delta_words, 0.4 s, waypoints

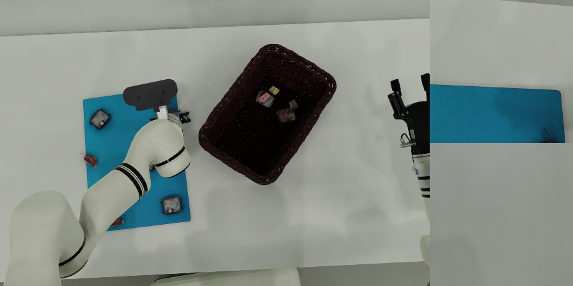R 382 717 314, -21 -21 96, 97 10 23, 60. L -105 894 311, -10 87 49, 98 0 19, 35. Camera 912, 0 96 26, 100 0 0

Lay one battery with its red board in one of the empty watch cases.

L left 2 down 1 away 2 tipaway 0 close 1
